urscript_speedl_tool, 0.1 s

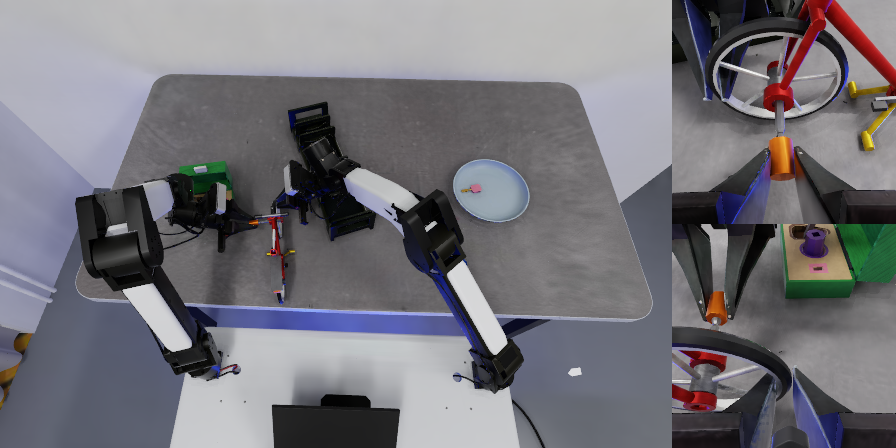R -154 799 474, -82 56 -7, -10 -2 99, 8. L -213 802 420, 81 57 13, 10 9 -99, 14. Camera 852, -1 89 46, 100 1 0

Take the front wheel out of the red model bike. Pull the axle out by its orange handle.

speedl(in_tool([0.050, 0.091, -0.031, -0.21, 0.02, -0.30]), a=5) # right
rq_move(255) # right
speedl(in_tool([0.000, 0.000, 0.000, 0.00, 0.00, 0.00]), a=5) # left
rq_move(255) # left
